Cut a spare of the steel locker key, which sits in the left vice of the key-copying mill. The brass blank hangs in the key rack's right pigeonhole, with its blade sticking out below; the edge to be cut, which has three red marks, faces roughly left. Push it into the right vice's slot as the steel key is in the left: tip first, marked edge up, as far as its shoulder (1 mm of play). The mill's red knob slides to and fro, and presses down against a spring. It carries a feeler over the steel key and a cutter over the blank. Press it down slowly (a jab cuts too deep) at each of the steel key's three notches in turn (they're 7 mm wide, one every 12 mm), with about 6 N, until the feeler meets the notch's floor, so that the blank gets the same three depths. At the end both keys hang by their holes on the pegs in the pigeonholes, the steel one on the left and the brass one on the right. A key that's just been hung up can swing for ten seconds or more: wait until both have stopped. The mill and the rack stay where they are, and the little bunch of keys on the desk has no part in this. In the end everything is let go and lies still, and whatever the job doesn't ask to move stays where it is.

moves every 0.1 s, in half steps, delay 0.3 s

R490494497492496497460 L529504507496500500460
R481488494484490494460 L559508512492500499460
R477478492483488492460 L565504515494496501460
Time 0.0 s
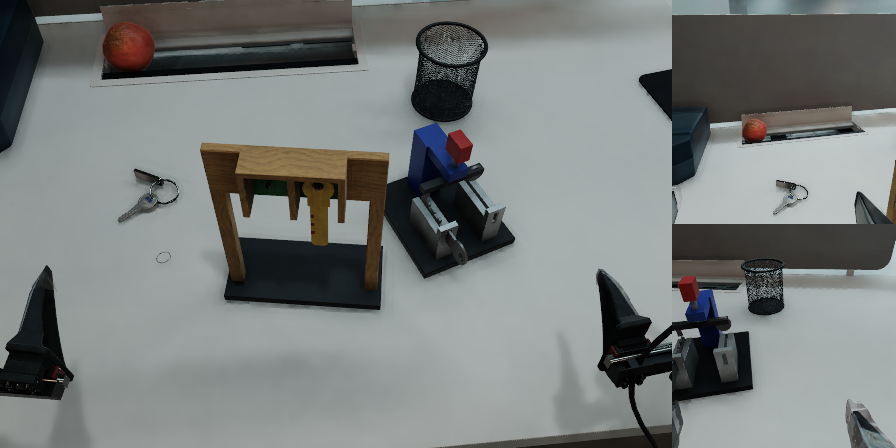C553 R567620329478516596598502522088 L433602317509491599600503491088

R477474492483488490462 L557494516498490500475
R475478489481488490475 L559490516498490498487
R479478490481488490489 L561486516500492496500
R479480490481490490500 L563490516498494496500
R477480490481488490500 L565496517498496496500
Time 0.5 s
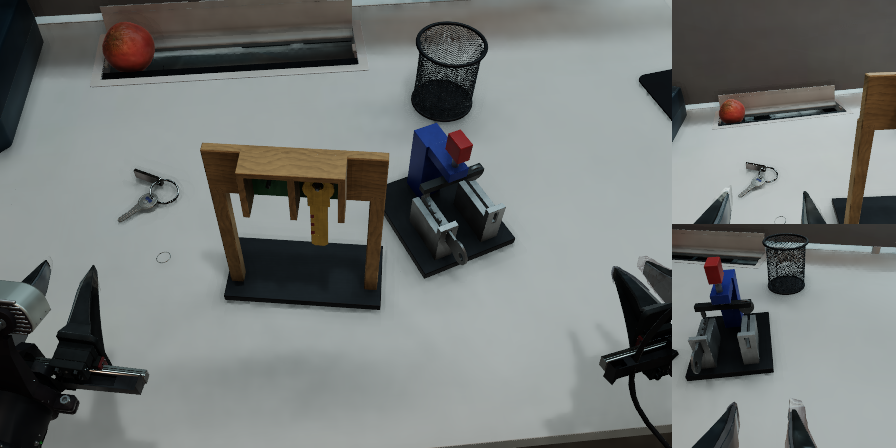C553 R561618327470532590595501532019 L450608321511502599599503489033

R479480490481488490500 L567500517497496494500
R479478492481490490500 L567508517497496494500
R475478489481488490500 L569510517497496494500
R479480490481490490500 L565512515495498493500
R481480490481490492500 L565516515495498493500
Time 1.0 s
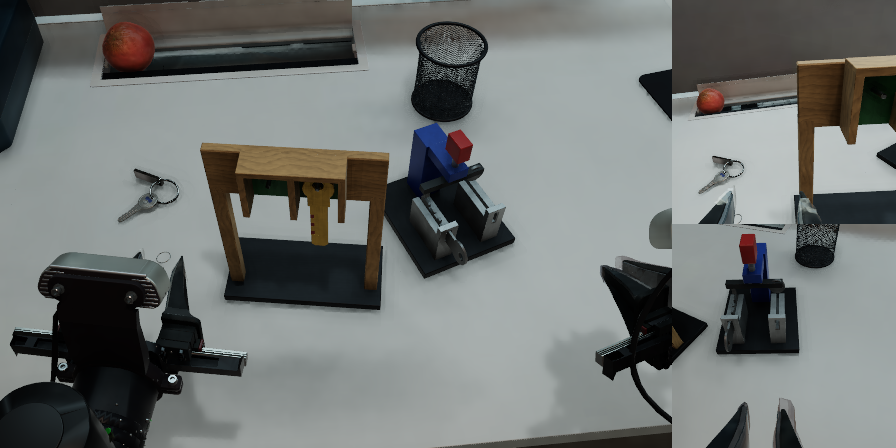C553 R556614324464549580591500541018 L466610325509507599599505491032

R479480490481490492500 L565522515494498495500
R477480490481488492500 L565526515492498495500
R477480490481488492500 L565524515492498495500
R479480490481488492500 L563526512492498497500
R481482488482488494500 L555528512494498499500
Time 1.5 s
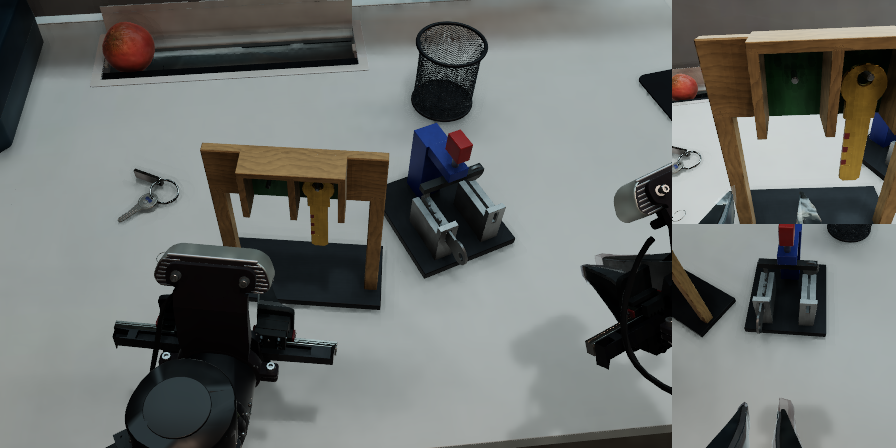C553 R550610322462564567587501549018 L482616328508513599600503491032

R485486488488492495500 L539520508494498497500
R481482488485490492500 L518510504
R477478490483488492500 L504502500
R479478490483488492500
R489488489488492497500
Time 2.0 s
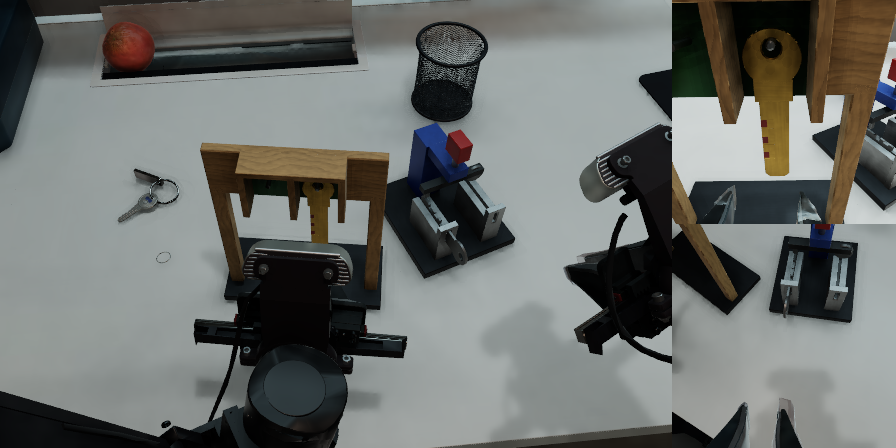C553 R545607320461575554583503556018 L494621331508517598600501492032

R491490491490494497500
R489488493490494497500
R487486493490492497500
R487486491490492497500
R487486491488492497500
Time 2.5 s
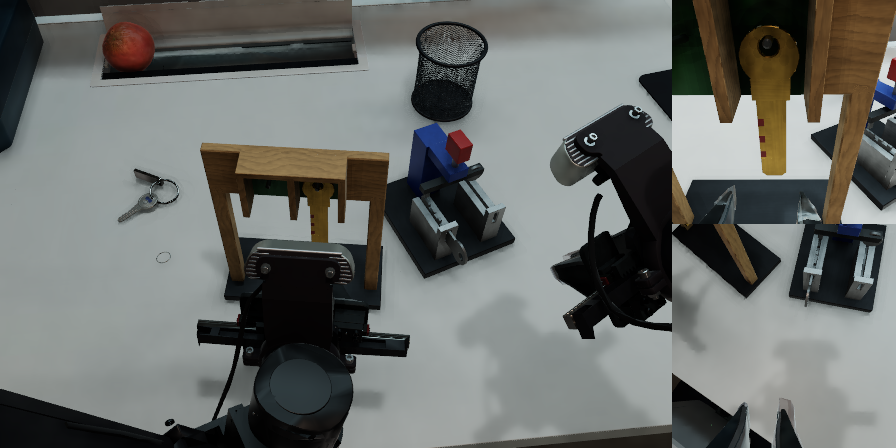C553 R542605319462582543580505560018 L493621331508518598600501492032

R489486493490494497500
R493490493494496497500
R497494494
R500494496
R500494498
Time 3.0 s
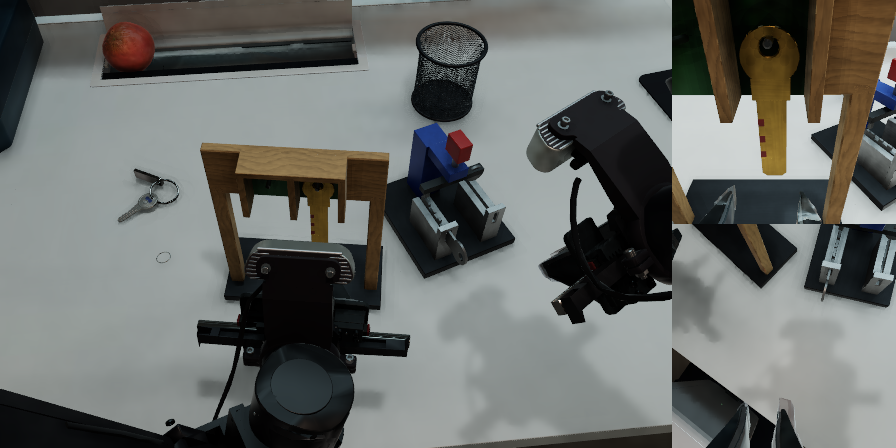C553 R539603318462586535577508563018 L493621331507518598600501492032

R500494500
R500494500
R500496500
hold
hold
L504500521
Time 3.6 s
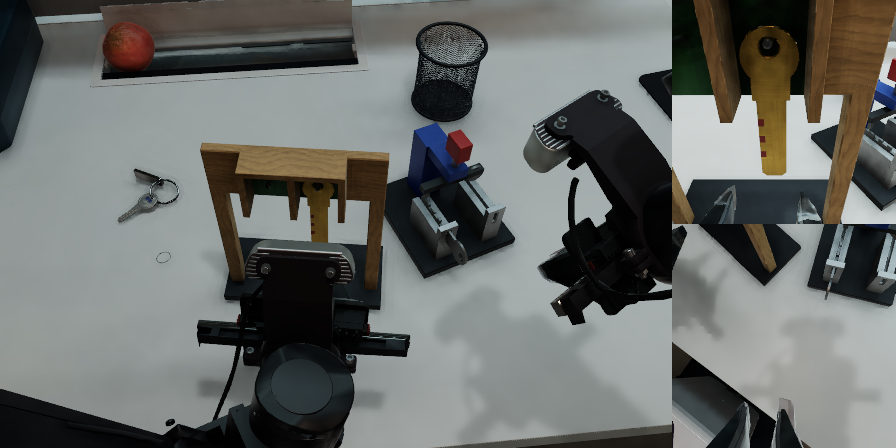C553 R539603318462586535577508564018 L493621331507518598600501492032

L509498535500500498500
L508498539500502496500
L508498525
L508502519
L506504519
L504504519
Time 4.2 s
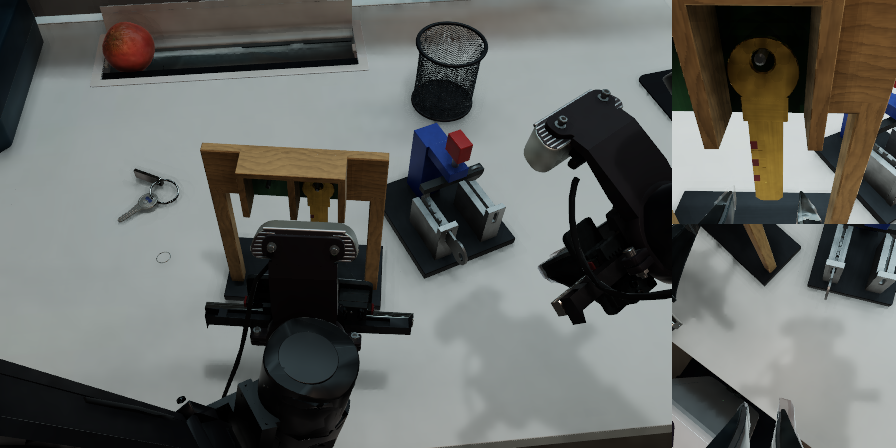C553 R539603318462586535577508564018 L494621336507518598600499493032

L502502518
L505500513
L505500513
L505502515
L503502512
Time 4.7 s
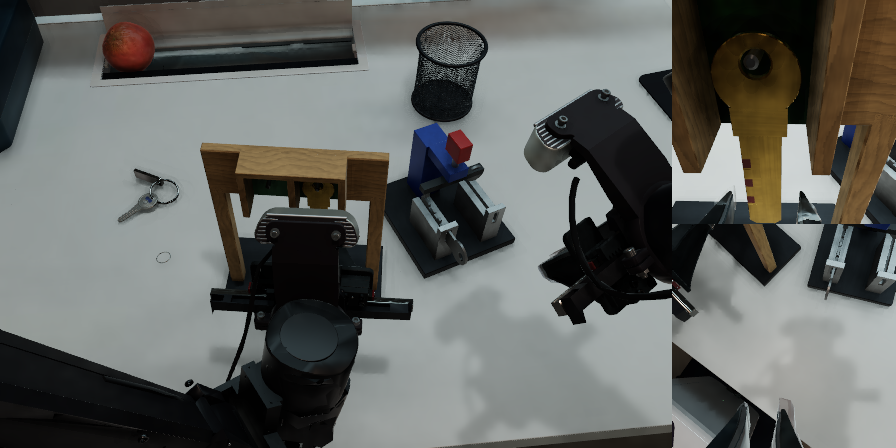C553 R539603318462586535577508564018 L495623340507518598600499493032

L503500506
L504498504
L504496504
L504496504
L504496502500502500468
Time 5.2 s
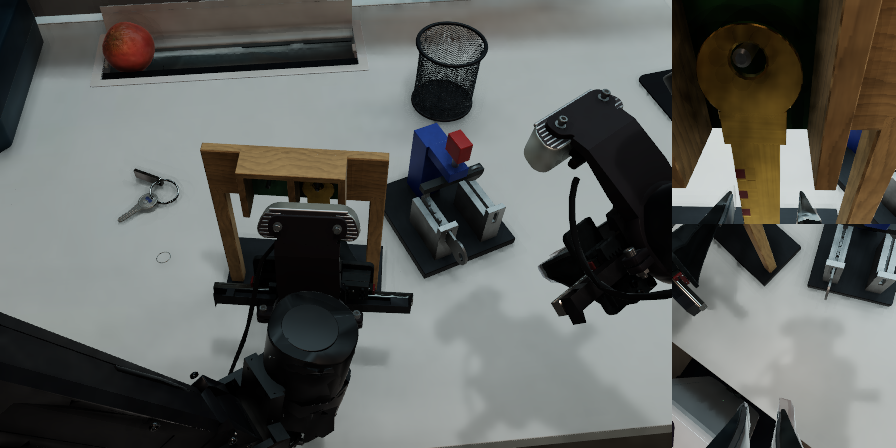C553 R539603318462586535577508564018 L495624342507518598600499493032

L502498502500502500468
L500500500500502500481
L500500500500502500485
L500498500500502500485
L500498500500500500485
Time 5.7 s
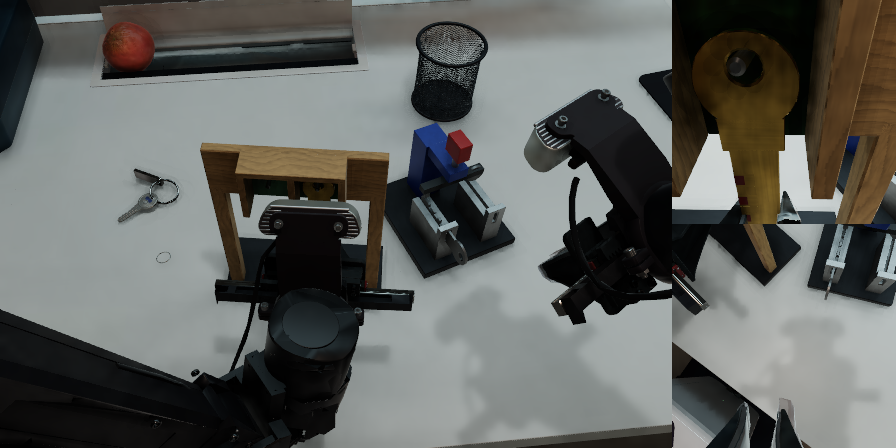C553 R539603318462586535577508564018 L495623342508518598600499492016

hold
hold
hold
hold
L500496498
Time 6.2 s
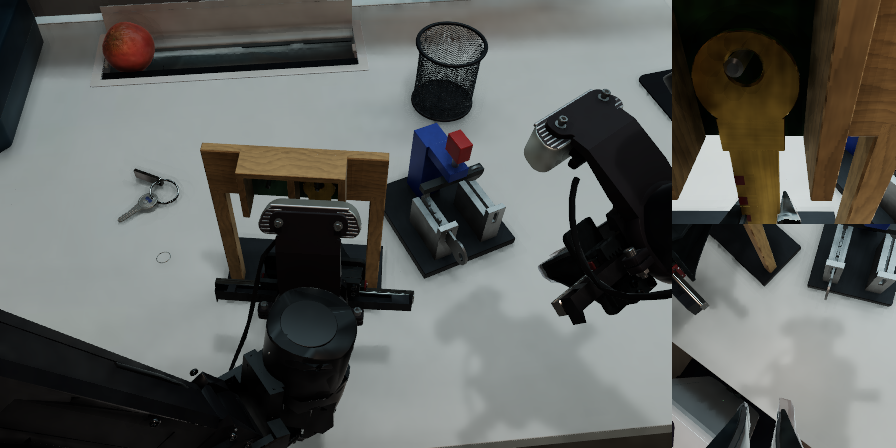C553 R539603318462586535577508564018 L496623342508518598600499492016

L500494496
L497494488
L496494478
L497494472
L495494471
L503492468504502504490
L512492465505506509490
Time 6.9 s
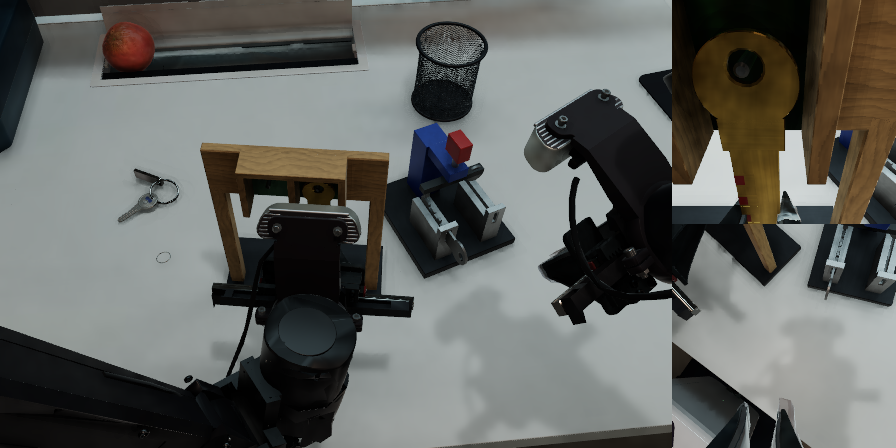C553 R539603318462586535577508564018 L495622339509518598600500491016

L529490475510512519490
L539488488515516528490
L547490495517520532490
L553490493519524532490
L555490493519526532490
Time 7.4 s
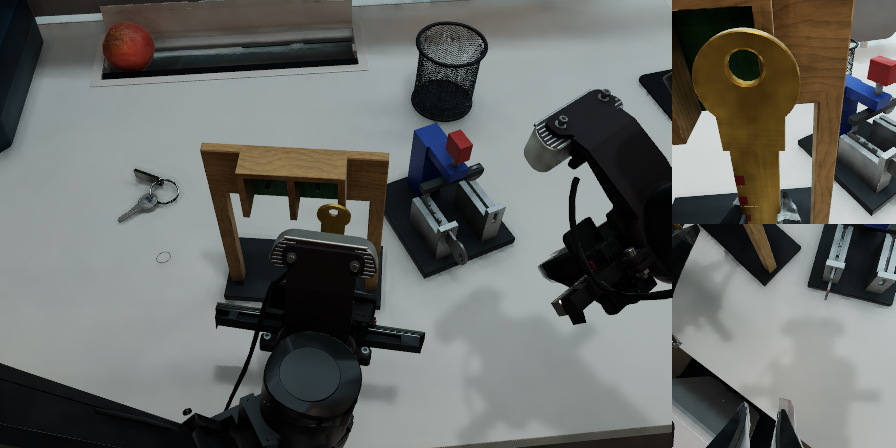C553 R539603318462586535577508564018 L499621333513515598598511485016

L555490493519524534490
L551490495517524534490
L549492495517524534490
L547494497517526532490
L544494498519526532490
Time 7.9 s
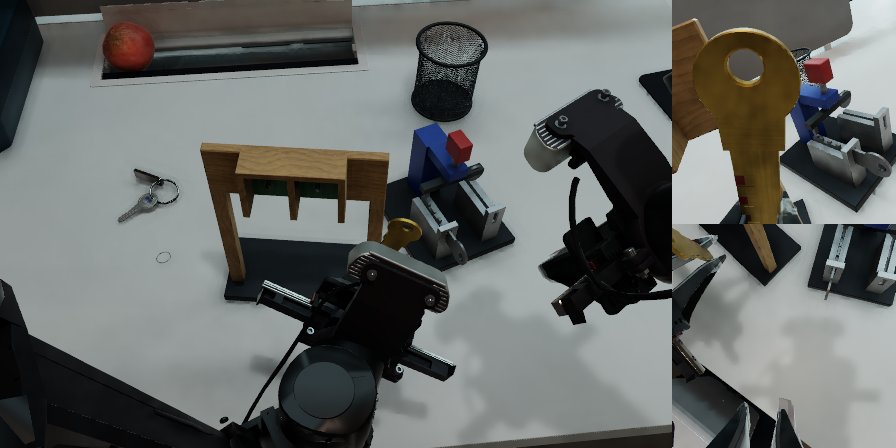C553 R539603318462586535577508564018 L510620332528508596587539471016

L540492500519526532490
L536492504519524532490
L532492505517524534490
L530496505517524534490
L525498507516524536490
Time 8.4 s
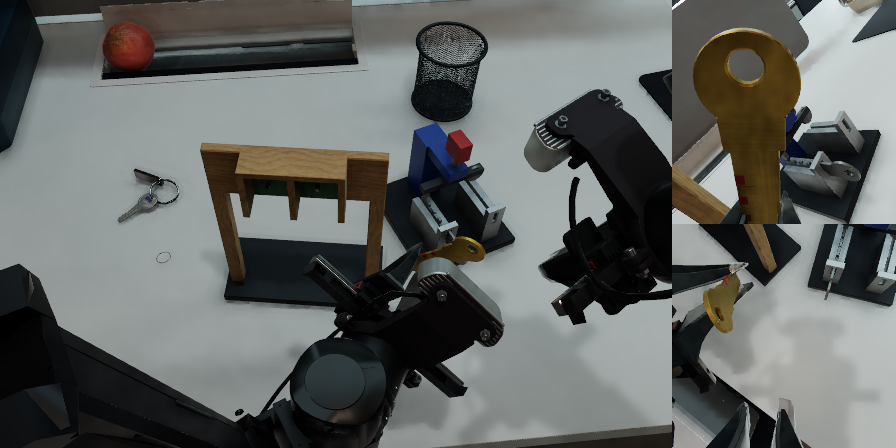C553 R539603318462586535577508564018 L519619332544506589567564462016

L525492507517526534490
L518492504512518521490
L516494502510516517490
L516494506510516519490
L516492504510516519490
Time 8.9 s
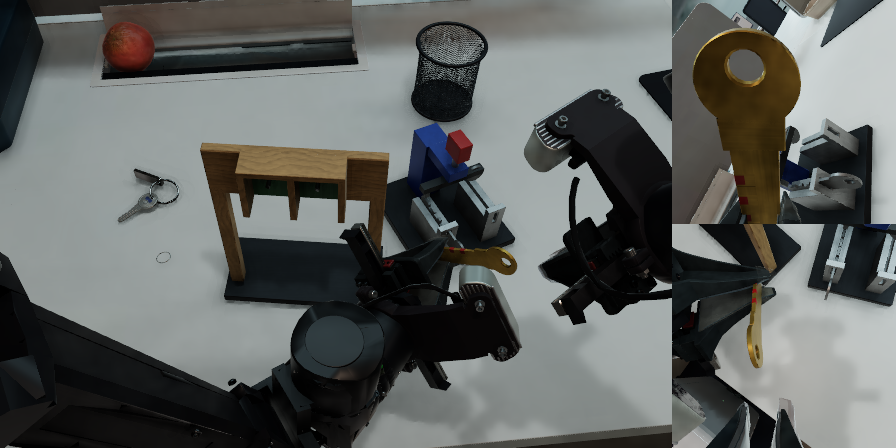C553 R539603318462586535577508564018 L524619334557510582542582461016

L516492506512516519490
L516492506512518521490
L516492504512518519490
L510492501507510511490
L506494501504506504490
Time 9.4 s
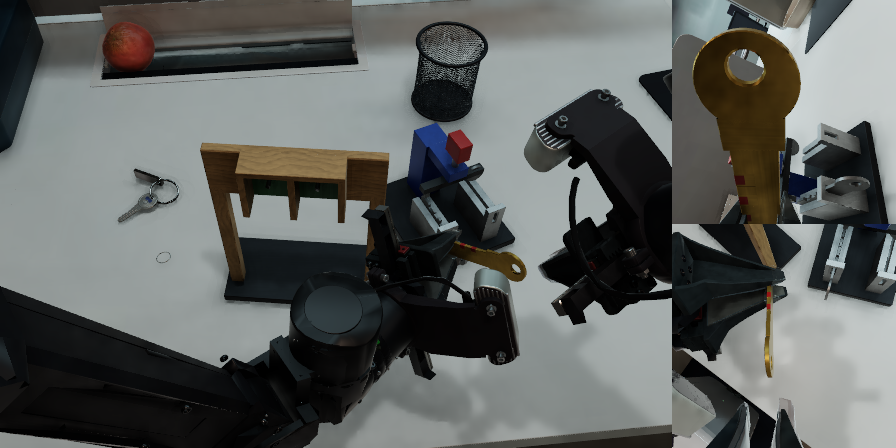C553 R539603318462586535577508564018 L527619335564515575523590463016

L504492500
L506490499
L504490498
L504490500
L504492500
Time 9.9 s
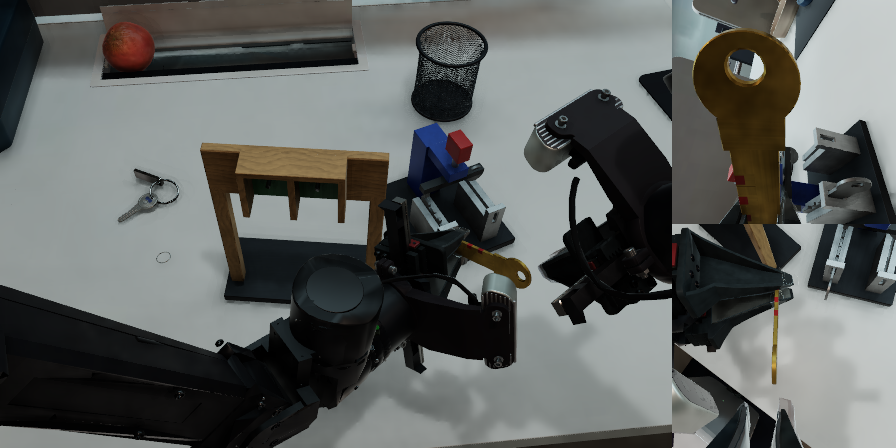C553 R539603318462586535577508564018 L527619335566517573515592465016

L502496500
hold
hold
hold
hold
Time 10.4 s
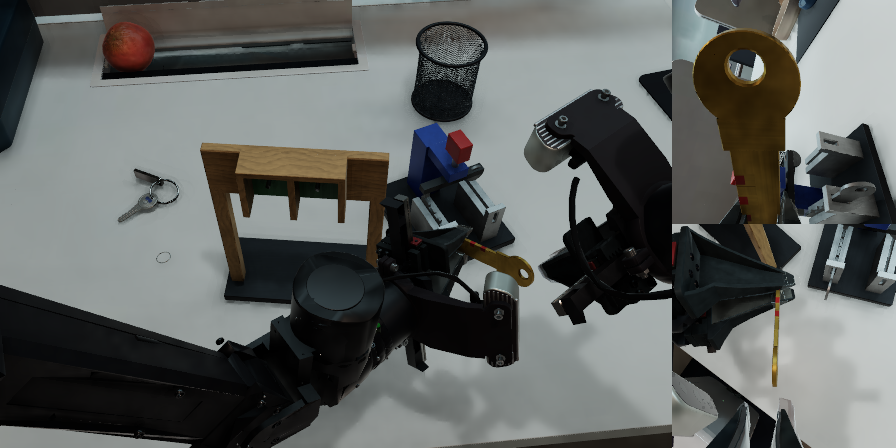C553 R539603318462586535577508564018 L528618335567516573516592465016

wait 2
R495514508502500502500
R488528515504502502500
R482536520506504505500
R483532524506506503500
R490522519506504503500
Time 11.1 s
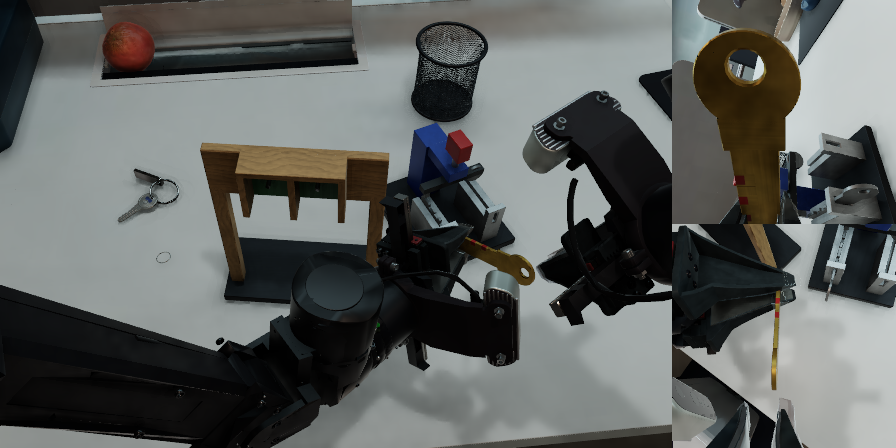C553 R539605318462585535577508564018 L528618335567515573516592465016

R492520517
R493518513
R493518513
R493518511
R495514510
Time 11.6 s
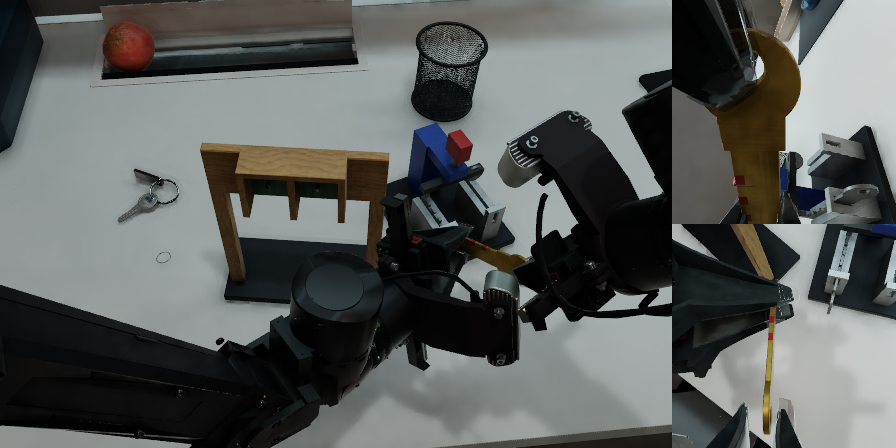C553 R536611322460584538577508563018 L528618335567516573516592465016

R495512508
R495514510
R495514508
R497510506
R499506506
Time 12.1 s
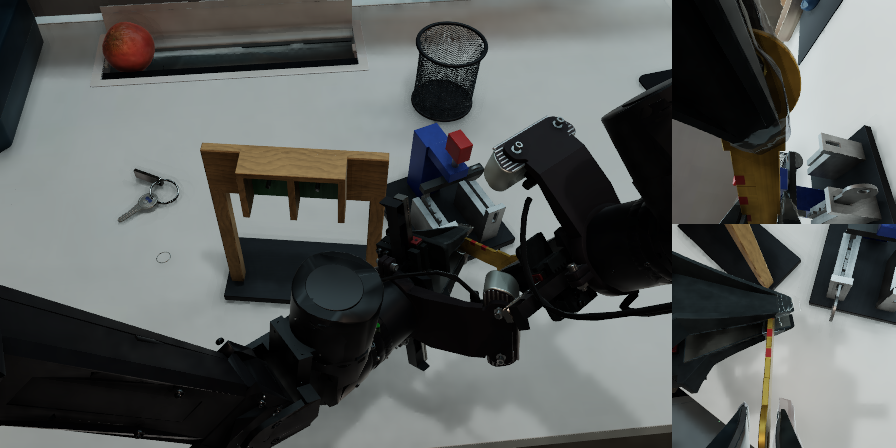C553 R534613323460584538577509563018 L528618335567516573516592465016

R500506504
R502506504
R502504502500502498482
R502504502500502498482
R502504502500502498493
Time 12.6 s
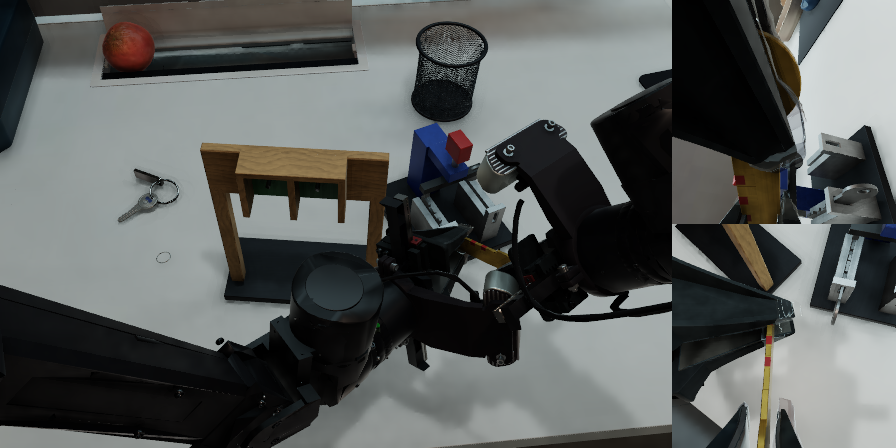C553 R534614324460584538577509563018 L528618335567516573516592465016

hold
hold
hold
hold
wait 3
L500498500500498500517
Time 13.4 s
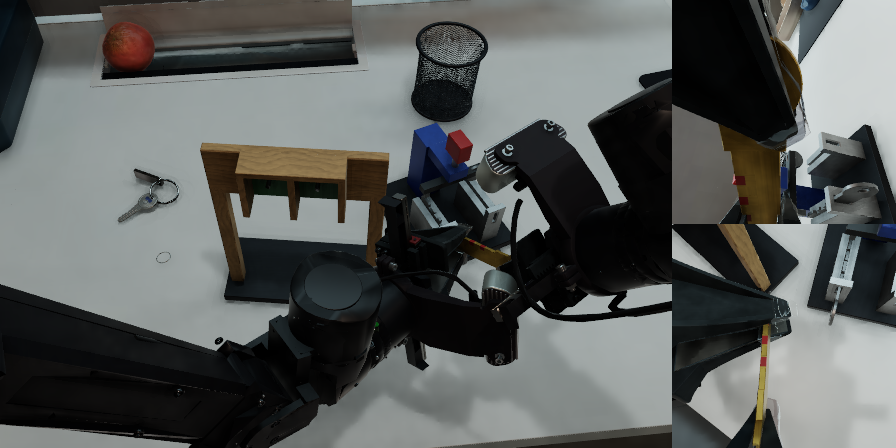C553 R534615324461584539578508562003 L528618336567516573516592465016

L500498500500498500517
L500500500500500500514
R500496502
R500496502
R500496502
R500496502
L480496478
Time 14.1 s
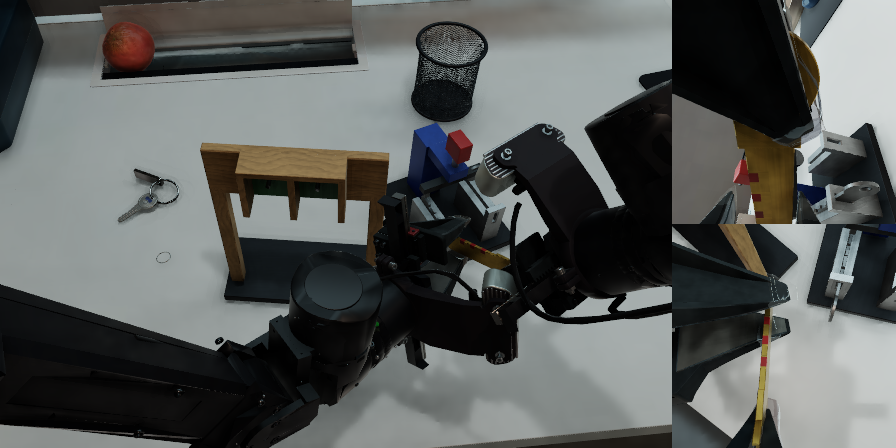C553 R534615324462584538578508562003 L527618336566516573517592465031

R498496500 L460492456
L450486443
L464488462
R515522516510506503497 L482496484
R529544527519512506497 L494500497
R525544527519512506497
R523540532523512506497
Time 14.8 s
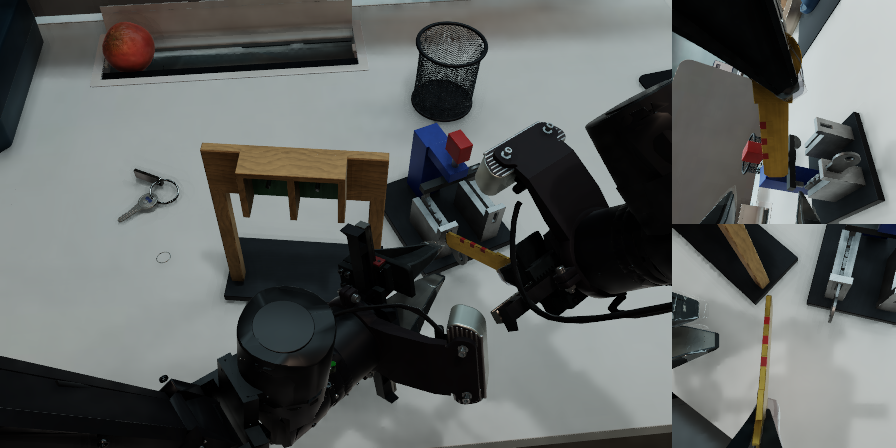C553 R534616324461583540578508562003 L520616327568515572516592465031

R526544541527514509497
R525540533521512506497
R525536535523512508497
R523534534525512509497
R523536530523512506497
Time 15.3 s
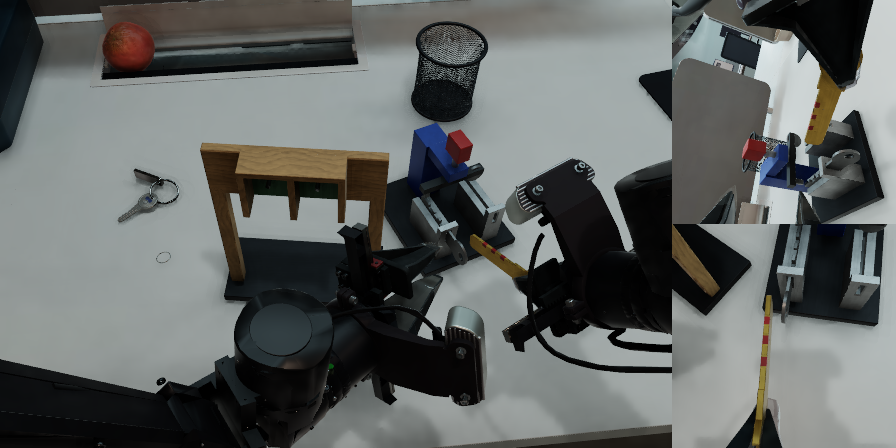C553 R542629330463575555585503553003 L520616327567515572517592465031

R512516523516506506497
R510512521514506503497
R510516517514506503497
R513520513512506503497
R513514515512506503497
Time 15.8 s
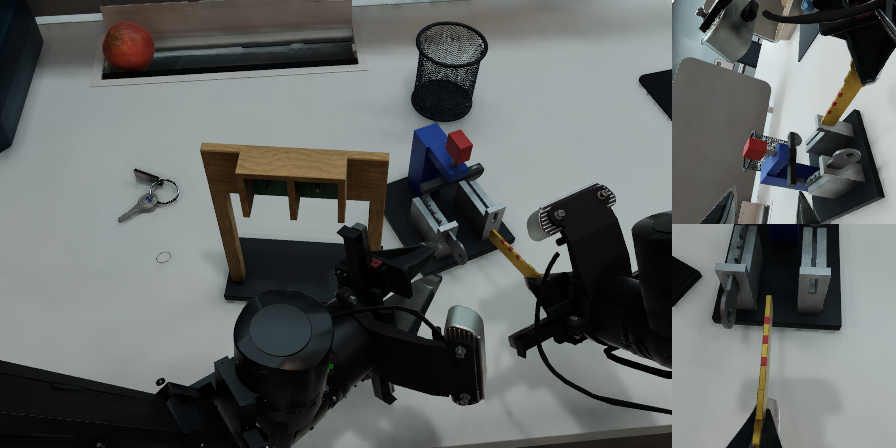C553 R546636336465565568589500546003 L520616327567515573517592465031

R509508515510504503497
R507508511508502503497
R505508511508502501497
R505510509508502501497
R505510509508502503497
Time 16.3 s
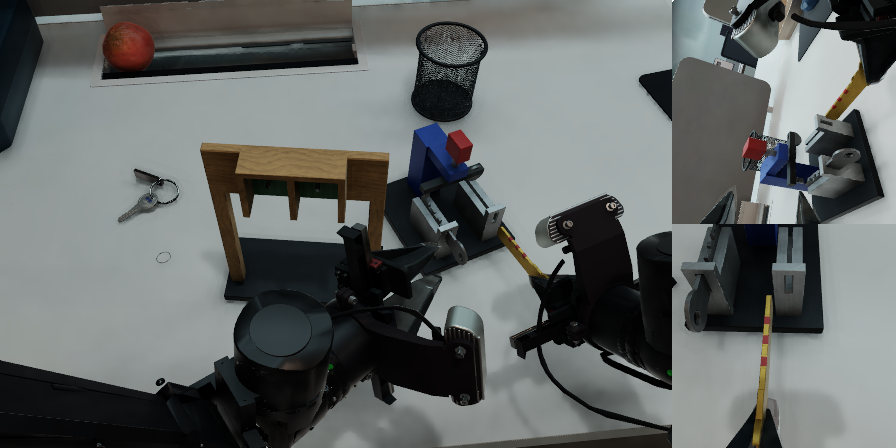C553 R549640338467560573591499542003 L520616327567515573517592465031

R504504504506502503497
hold
hold
hold
hold
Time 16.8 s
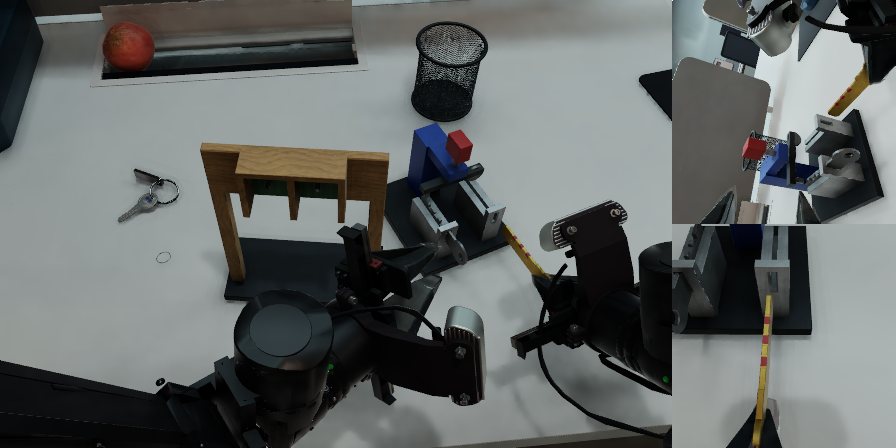C553 R550642339467557575591499541003 L520616327567515573517592465031

hold
hold
hold
R499502506
R499502512
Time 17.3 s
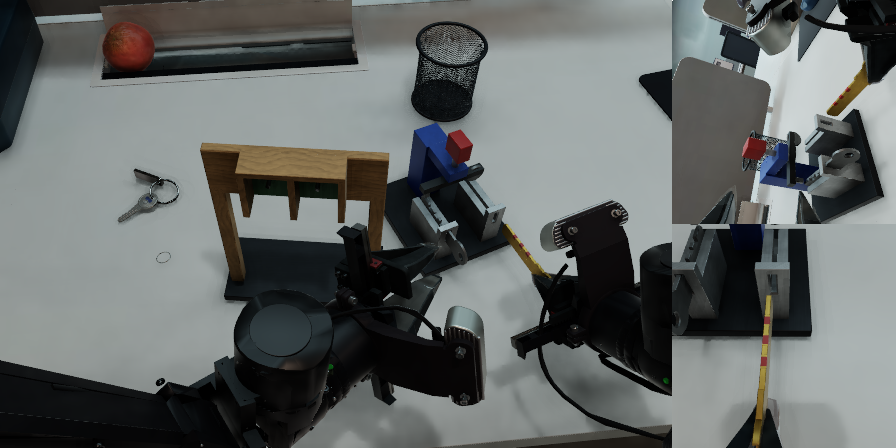C553 R550642339467557575591499541003 L520616327567515573517592465031

R497500512
R494496516502498500497
R494496518
R494498516
R497496508
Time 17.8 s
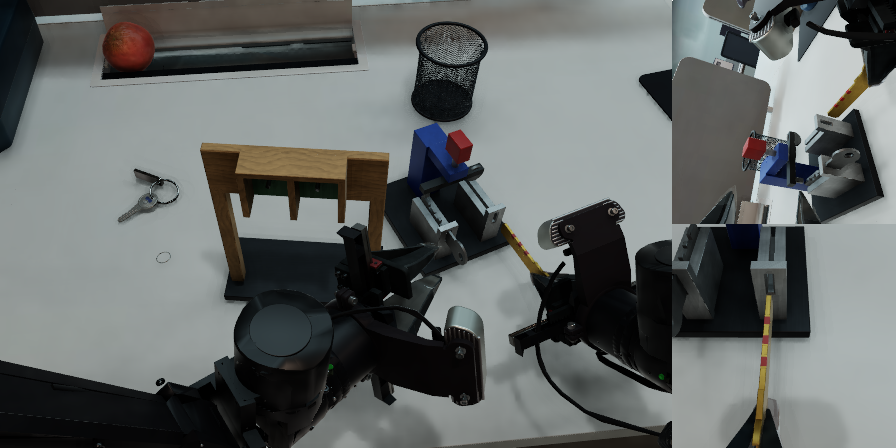C553 R550642341467557575591499540003 L520616327567515573517592465031

R498496504
R498496502
R498498502
hold
hold
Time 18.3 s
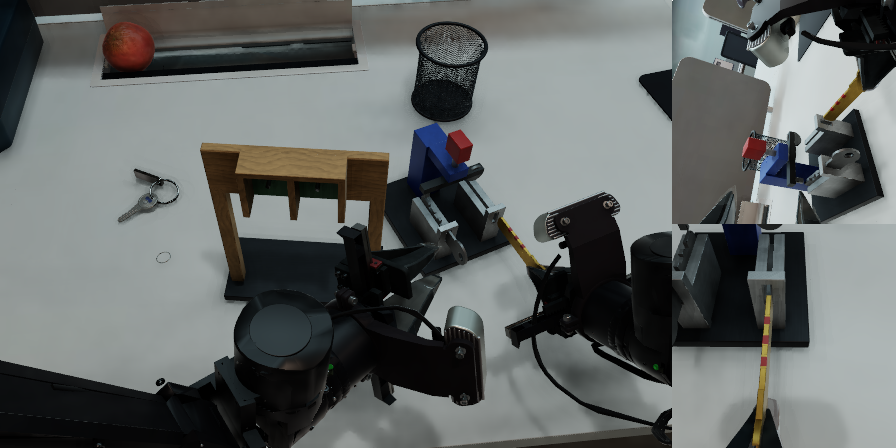C553 R549642342467557575591499541003 L520616327567515573517592465031

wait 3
R500500502
R498498502502498498497
R498498504
R497498506
R497500508
R497500510
R495500512
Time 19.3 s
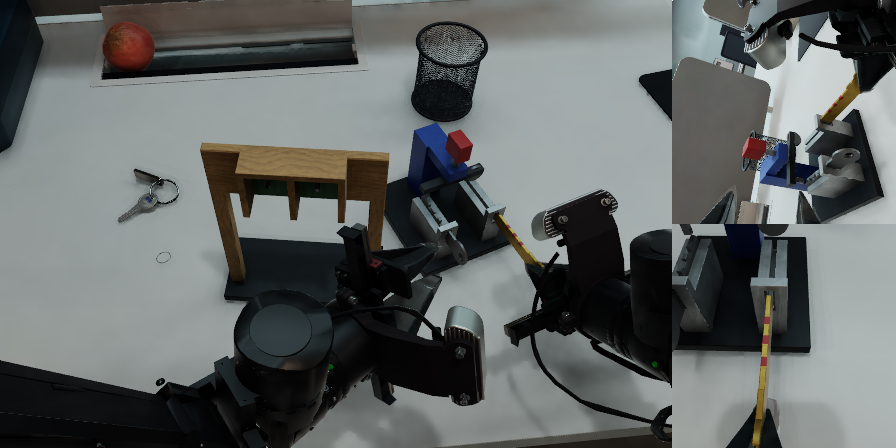C553 R549642343467557575591498542003 L520616327567515573517592465031

R494500516
R495498514
R497498512
R497498514
R497498514
